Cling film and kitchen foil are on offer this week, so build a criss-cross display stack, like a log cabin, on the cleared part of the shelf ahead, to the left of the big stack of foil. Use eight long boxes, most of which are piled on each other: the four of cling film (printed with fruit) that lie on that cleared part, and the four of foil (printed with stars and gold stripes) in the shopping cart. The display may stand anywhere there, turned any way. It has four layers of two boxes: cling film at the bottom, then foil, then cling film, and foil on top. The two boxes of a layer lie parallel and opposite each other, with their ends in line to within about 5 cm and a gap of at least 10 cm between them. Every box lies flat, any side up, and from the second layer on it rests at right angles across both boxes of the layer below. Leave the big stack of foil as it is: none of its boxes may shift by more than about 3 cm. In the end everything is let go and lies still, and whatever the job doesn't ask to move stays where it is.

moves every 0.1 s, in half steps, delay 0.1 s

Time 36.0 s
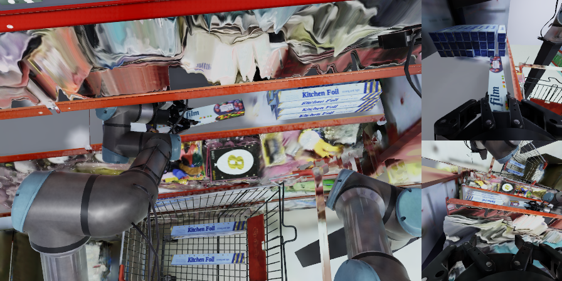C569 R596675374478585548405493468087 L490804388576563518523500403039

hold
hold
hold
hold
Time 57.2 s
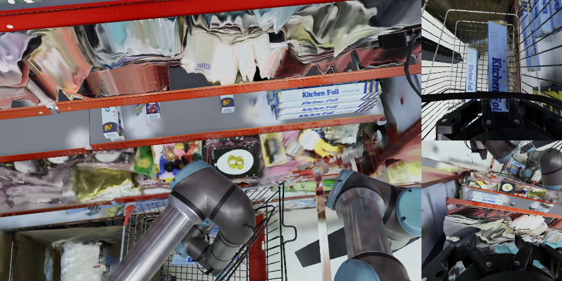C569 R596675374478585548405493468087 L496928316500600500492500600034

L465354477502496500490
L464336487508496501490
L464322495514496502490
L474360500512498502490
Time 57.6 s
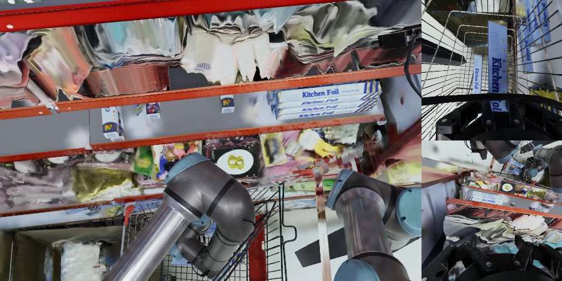C569 R596675374478585548405493468087 L492910314500600501491499600034

L481356519520498503490
L487352534526498502490
L495340552534498503490
L497328564540498504490
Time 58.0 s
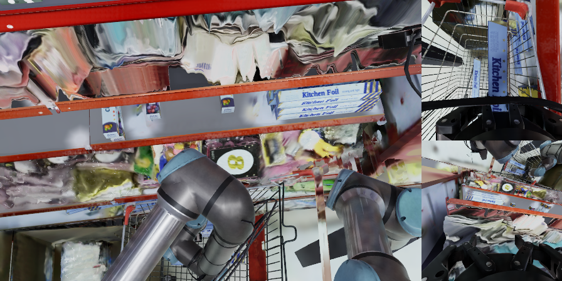C569 R596675374478585548405493468087 L489893316499600509490491599034

L499364552532500503490
L500362555534500503490
L500356559536500503490
L501342565540500504490
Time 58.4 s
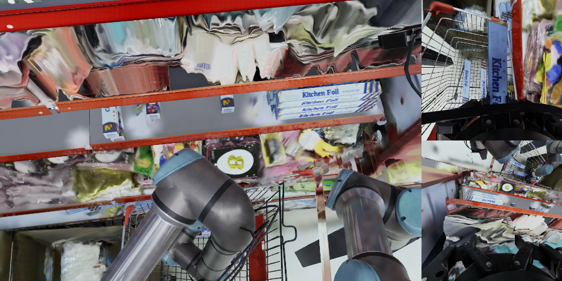C569 R596675374478585548405493468087 L489875322497597523490477597034

L502328571544498504490
L500364557534498503490
L500360559536498503490
L499356561536498503490
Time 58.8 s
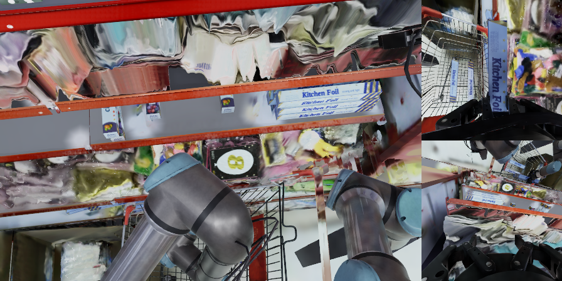C569 R596675374478585548405493468087 L489856330496592538491461592034

L500342567540498504490
L502328571544500504490
L502364555534500503490
L500360559536500503490
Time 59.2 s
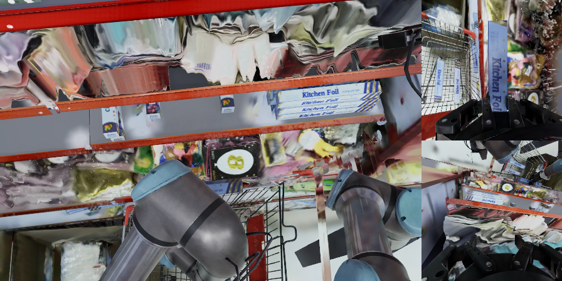C569 R596675374478585548405493468087 L489839338494585552491447584034

L499356563536500503490
L499346575540500504490
L498334585542498504490
L498370568534498503490
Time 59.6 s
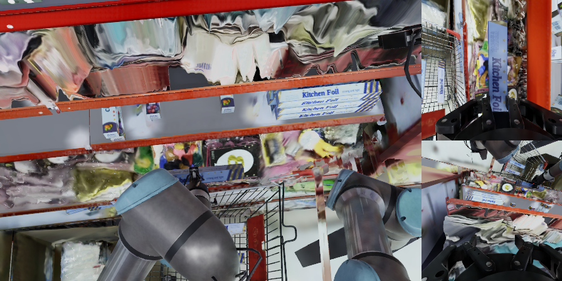C569 R596675374478585548405493468087 L489822346493576565492435575034

L499370579534498503490
L496370586534498503490
L495362604538500503490
L493354616540500504490
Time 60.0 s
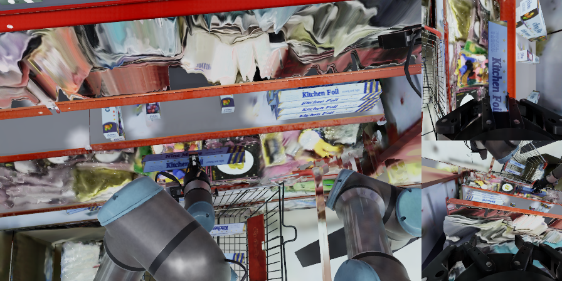C569 R596675374478585548405493468087 L489806355491566575493424565034

L493386594532500505490
L492386600532500505490
L491386608532498505490
L494410586526498502490
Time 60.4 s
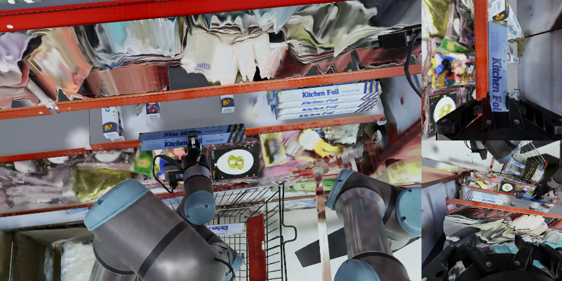C569 R596675374478585548405493468087 L489791368491554584494416554034

L493434564518498501490
L495462536510500501490
L495480518
L497490508
